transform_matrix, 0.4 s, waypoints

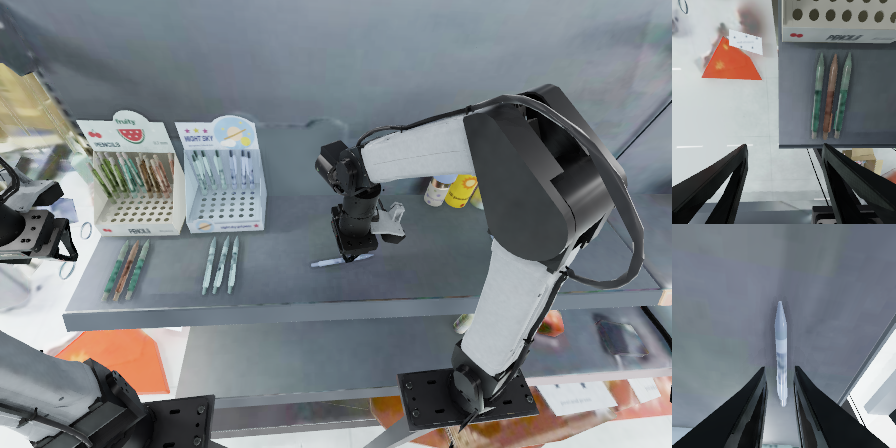R 278 -95 25, 3 5 -100, -99 -13 -3, 27. L 256 415 104, 16 0 -99, -2 -100 0, 69. Camera -84 -1 565, 62 -11 -77, -11 -99 5
right matrix: 0.128 -0.991 0.028 0.278 -0.991 -0.127 0.048 -0.095 -0.044 -0.034 -0.998 0.025; gripper: 0.027
left matrix: 0.986 -0.022 0.163 0.256 -0.022 -1.000 -0.003 0.415 0.163 0.000 -0.987 0.104; gripper: 0.069

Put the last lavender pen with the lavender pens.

right matrix: 0.127 -0.992 -0.010 0.276 -0.991 -0.127 0.032 -0.096 -0.033 0.006 -0.999 0.008
left matrix: 0.986 -0.023 0.164 0.256 -0.023 -1.000 -0.004 0.415 0.164 0.000 -0.987 0.104; gripper: 0.070
